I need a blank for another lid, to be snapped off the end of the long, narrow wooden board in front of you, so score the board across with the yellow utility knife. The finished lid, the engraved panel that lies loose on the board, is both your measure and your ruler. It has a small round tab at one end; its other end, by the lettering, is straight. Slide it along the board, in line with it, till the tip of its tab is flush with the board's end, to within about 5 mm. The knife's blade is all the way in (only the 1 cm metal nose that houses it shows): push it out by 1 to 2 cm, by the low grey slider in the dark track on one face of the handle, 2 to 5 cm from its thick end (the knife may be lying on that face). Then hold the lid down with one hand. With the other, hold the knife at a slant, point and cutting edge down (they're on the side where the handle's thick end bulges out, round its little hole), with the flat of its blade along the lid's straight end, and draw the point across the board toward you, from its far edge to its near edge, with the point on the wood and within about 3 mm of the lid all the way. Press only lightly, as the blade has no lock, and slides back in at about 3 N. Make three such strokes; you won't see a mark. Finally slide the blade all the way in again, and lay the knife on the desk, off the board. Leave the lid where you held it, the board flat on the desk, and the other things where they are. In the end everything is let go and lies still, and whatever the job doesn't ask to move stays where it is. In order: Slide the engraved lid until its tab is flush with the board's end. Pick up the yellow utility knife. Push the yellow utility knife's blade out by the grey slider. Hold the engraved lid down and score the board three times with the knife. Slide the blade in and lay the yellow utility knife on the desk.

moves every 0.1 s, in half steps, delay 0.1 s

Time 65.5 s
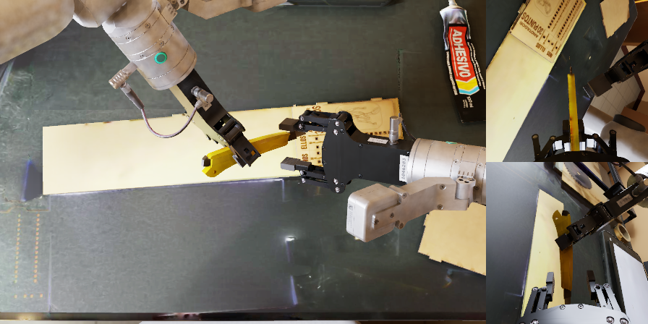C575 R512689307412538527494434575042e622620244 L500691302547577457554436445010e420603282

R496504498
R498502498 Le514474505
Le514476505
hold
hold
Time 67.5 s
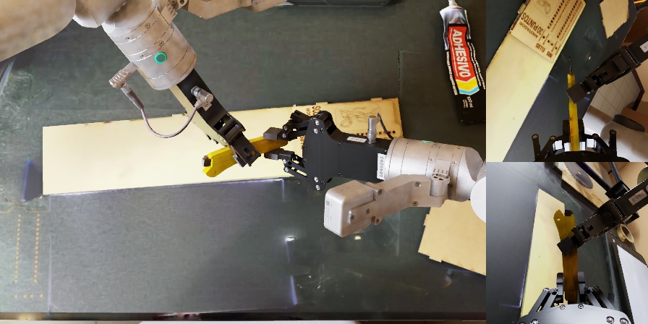C575 R507693308411537527495434575017e619624249 L500691302547577456554436445010e421601282

hold
hold
hold
L502496496500500500507
L505494494
L497490492
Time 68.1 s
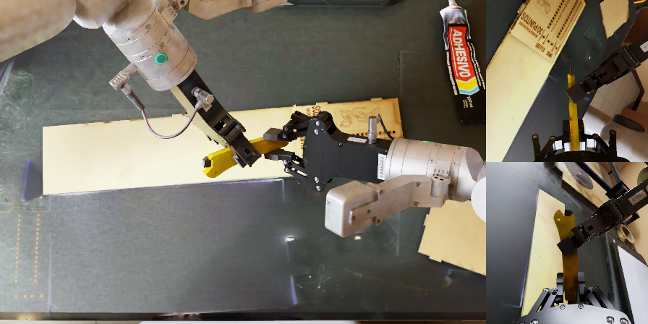C575 R507693308411537526495434575017e619624249 L500691302547577457554436445010e421600282

L487486489e498466496
R504502504 L483484486e497460494
R505504507 L479484486
R507506507 L481484488
R507506507 L485486491
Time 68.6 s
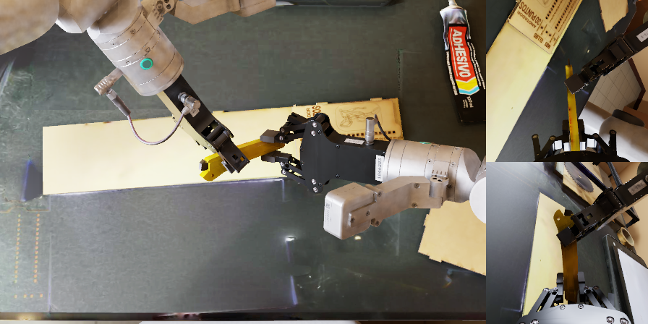C575 R506692307410536525495434575017e619624249 L496688299547577457554436445011e419595281

R509506507 L487490491
R513510509 L491494493
R515512511 L491494493
R515512511500504496490 L489494493
R517512512500504496490 L487492493e496486496
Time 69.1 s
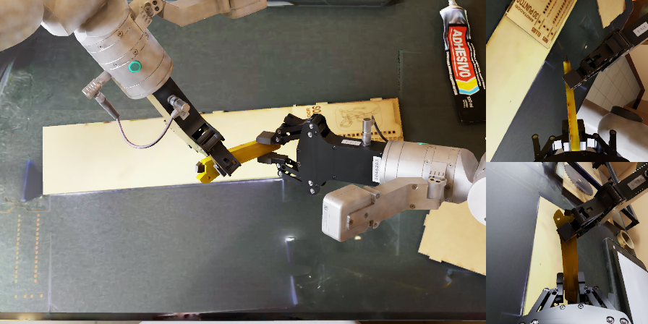C575 R505691306410535524495434575017e619624249 L494687298548577457553436445011e417593280

R517514512500506496490 L485494493498500502507e496486496
R517514514501506494490 L487496493
R515512509498504496490 L493498493
R515510509 L497498494
R513508509 L498498496
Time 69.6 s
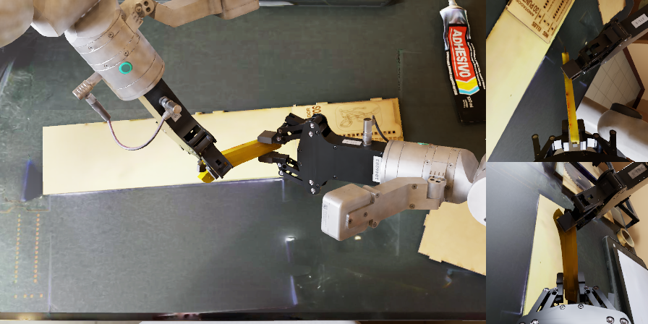C575 R506692307410536525495435575017e619624249 L492686297547577457554436445012e416592279

R513508509 L498498498
R511508509 L498498496
R511508509 L498498496
R511508509 L498498498
R509506507 L498498496
R504502504500502498490 L498498496498500500518
R498500500500500500490 L498498496498500500518
R494494495 L487476513500500498513
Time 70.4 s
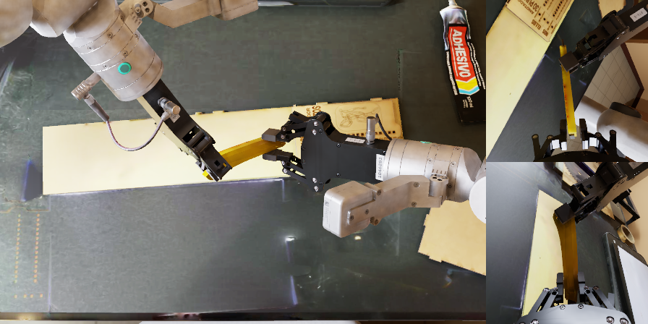C575 R507693308411537526495435575017e619624249 L492686297547576456554436446027e416591278

R494494495 L471454527
R494496497 L477462528
R495508487491500491490 L482458522
R496518478480504482490 L480444520
R496508484485502489490 L486456523
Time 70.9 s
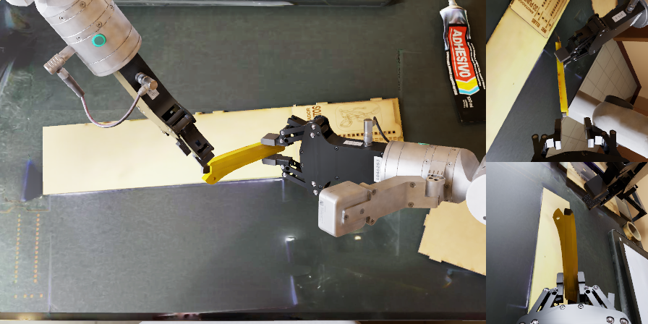C575 R507696305414545524492441581017e619624249 L486675301547576455553435446029e414587277

R497508486485502487490 L486456519
R498520482478506480490 L482444516
R493506485485502487490 L488454517
R492508483485502487490 L495482510
R496520480478504478490 L498498504
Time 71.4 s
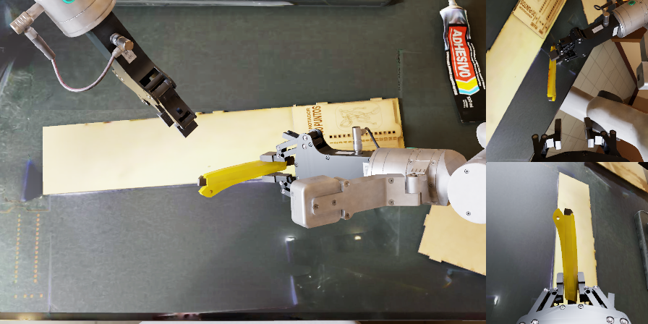C575 R507701302423561520488456589017e618622252 L484665304548576456553435445029e414581275

R493520473476504476490 Le510490501
R490518475476504478490 Le510490501
R490520475474504477490
R492520477474504477490
R492518479476504476490
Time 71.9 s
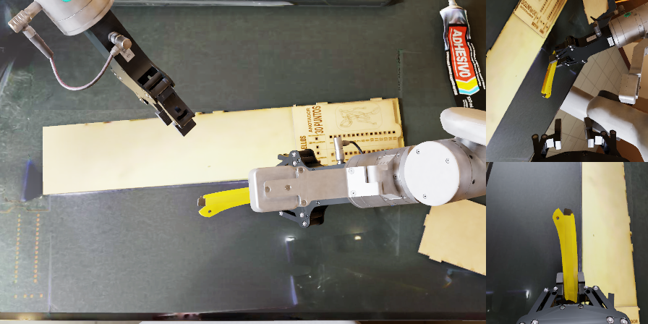C575 R508708295440580505486483598017e613622258 L484665305548576456554436445029e415580275

R492516483478504478490
R489508489487502489490e478512520
R492508495493500493490e485514511
R495514491493502493490
R495512491492502495490
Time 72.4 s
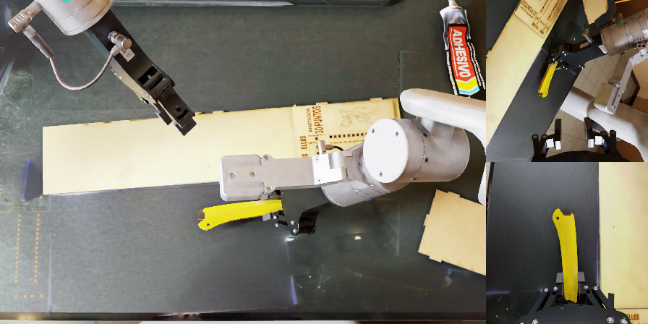C575 R508712292452587496488498599017e608624264 L484665305548576456554435446029e415580275

R495506493
R496506498
R496510498
R496512498
R496512496
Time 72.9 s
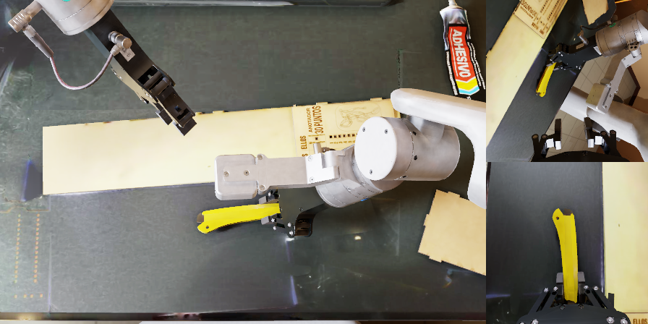C575 R507715292452588495488500599017e607625265 L484665305548576456554435446029e415580275

R496508498
R496502498
hold
R496500498
R496500498
R496500498
hold
R498498498500500498521
R498498498500500498521
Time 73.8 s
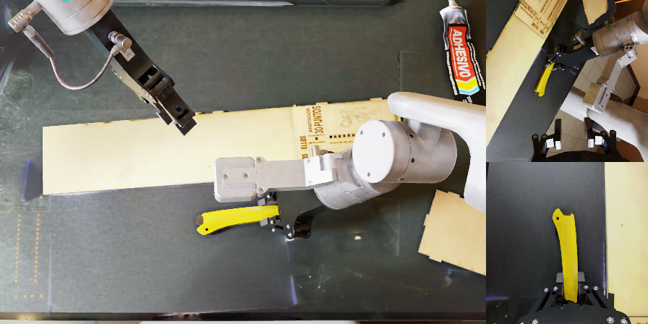C575 R507716291453588495488500599019e606626265 L484665305548576456554435446029e415580275

R498498502500498500518
hold
hold
hold
hold
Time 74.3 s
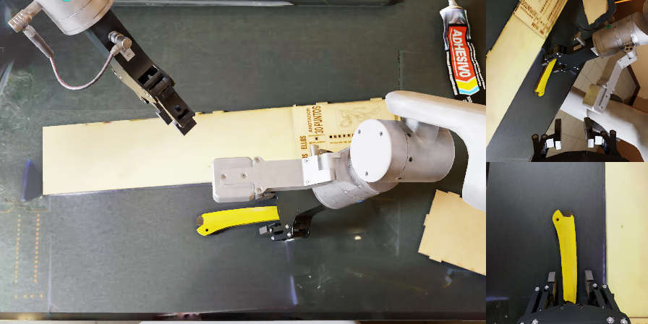C575 R507716291453588494488500599037e606625265 L484665305548576456554435446029e415580275

R502478498
R502456498
R512434505
R521424508
R531414513
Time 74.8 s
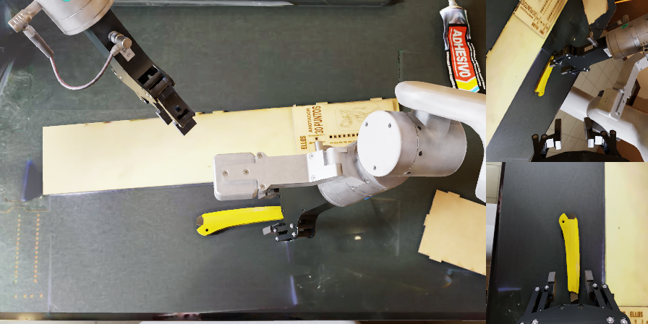C575 R509705290453588493487501599037e609621264 L484665305548576456554435446029e415580275

R535410513
R523444512
R509480509
hold
hold
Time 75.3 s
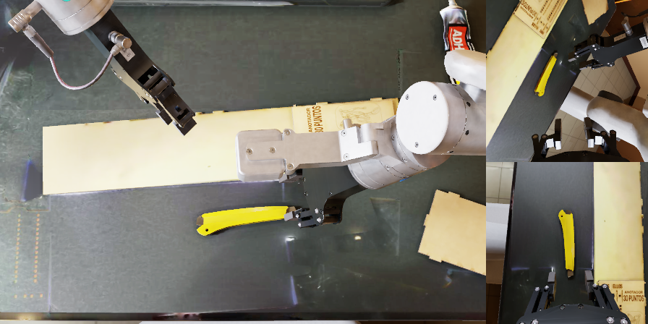C575 R513694292453588494487500599037e613615260 L484665305548576456554435446029e415580275

hold
hold
hold
hold
hold
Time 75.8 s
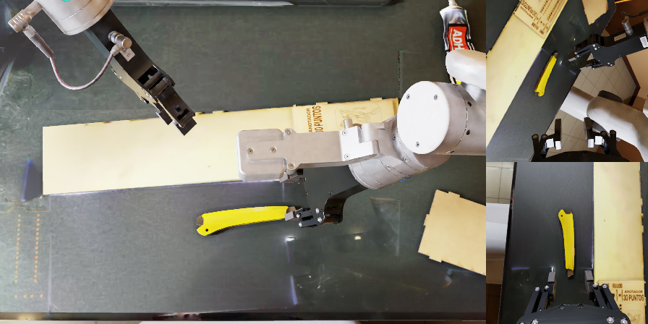C575 R513694292453588494488500599037e614615260 L484665305548576456554435446029e415580275

hold
hold
hold
hold
hold
